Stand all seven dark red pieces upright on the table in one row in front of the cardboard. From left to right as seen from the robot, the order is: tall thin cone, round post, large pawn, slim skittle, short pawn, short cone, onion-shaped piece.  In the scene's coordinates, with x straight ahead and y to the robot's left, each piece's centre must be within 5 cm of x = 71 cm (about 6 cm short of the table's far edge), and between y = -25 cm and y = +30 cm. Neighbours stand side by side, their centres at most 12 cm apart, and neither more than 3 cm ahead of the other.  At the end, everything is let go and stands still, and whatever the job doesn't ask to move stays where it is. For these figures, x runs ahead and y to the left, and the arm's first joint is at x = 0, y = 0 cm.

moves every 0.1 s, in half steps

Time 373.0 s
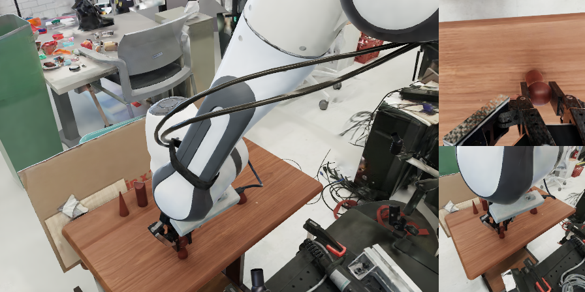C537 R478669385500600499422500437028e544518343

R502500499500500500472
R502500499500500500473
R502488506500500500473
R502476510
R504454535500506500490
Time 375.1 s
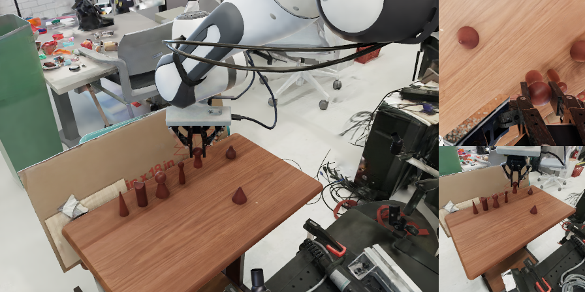C537 R486649441499600502400499501028e546524356

R493514584496538500490
R491534574496536500490
R490550564496534500490
R487544539495526498490
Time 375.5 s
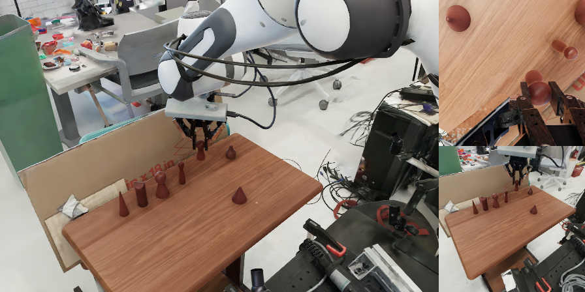C537 R487654452499600502401499516028e544531362

R484546521495518498490
R483544506496514500490
R483530500496512500490
R485528501496510501490
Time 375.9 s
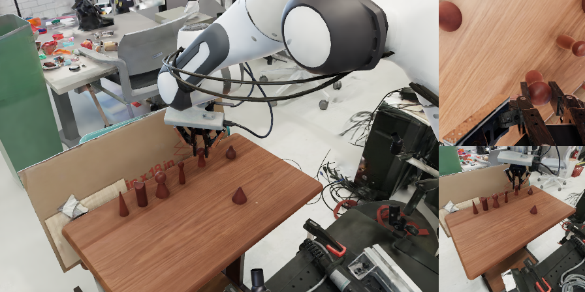C537 R487661454501600500402500520028e541536366

R484524502498510501490
R484524502498508501490
R484522504499508503490
R484520504499508503490
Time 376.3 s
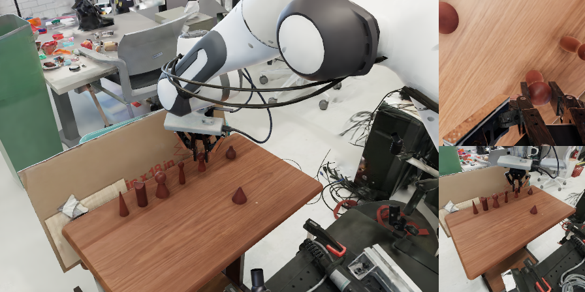C537 R487664454501600500402501521028e540538367

R484518504499508503490
R484516502499506503490
R484512502499506503490
R484510502499506503490
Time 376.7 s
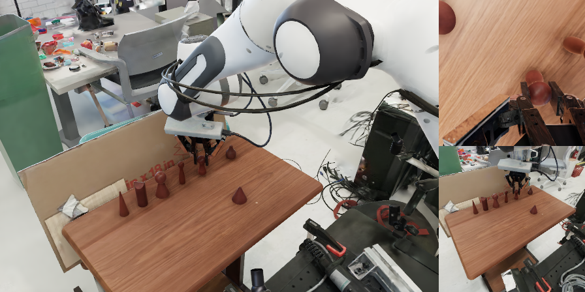C537 R487668454501600500402502521028e540540367

R484508502500506504490
R484504502500506504490
R483502500500506504490
R483500500499506503490
